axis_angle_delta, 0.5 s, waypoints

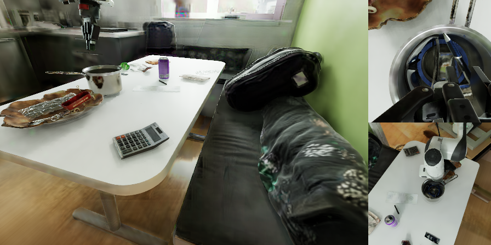R 626 334 206, -23 -7 -97, 2 100 -8, 20. Camera 266 -512 321, 66 56 -50, 66 -75 3

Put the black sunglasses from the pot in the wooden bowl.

position: -0.9 -2.9 -9.1; rotation: 0.14 0.99 0.06 2.9; gripper: 2.0
